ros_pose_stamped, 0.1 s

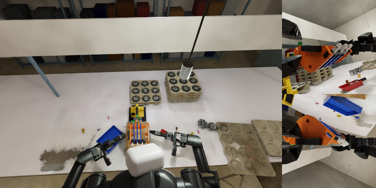R 395 -82 254, 27 96 8, -32 1 95, 16. L 382 124 247, 45 -88 15, 32 0 -95, 36. Camera -57 16 1258, 64 -3 -77, -5 -100 0
right_pose: {position: {x: 0.3950, y: -0.0819, z: 0.2537}, orientation: {x: -0.015, y: 0.679, z: 0.703, w: 0.212}}
right_gripper: {position: 0.0159}
left_pose: {position: {x: 0.3817, y: 0.1239, z: 0.2471}, orientation: {x: -0.058, y: 0.647, z: -0.706, w: 0.281}}
left_gripper: {position: 0.0355}

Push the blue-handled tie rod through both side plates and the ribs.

right_pose: {position: {x: 0.3938, y: -0.0768, z: 0.2525}, orientation: {x: -0.015, y: 0.679, z: 0.703, w: 0.210}}
right_gripper: {position: 0.0000}
left_pose: {position: {x: 0.3819, y: 0.1240, z: 0.2472}, orientation: {x: -0.058, y: 0.647, z: -0.706, w: 0.281}}
left_gripper: {position: 0.0358}
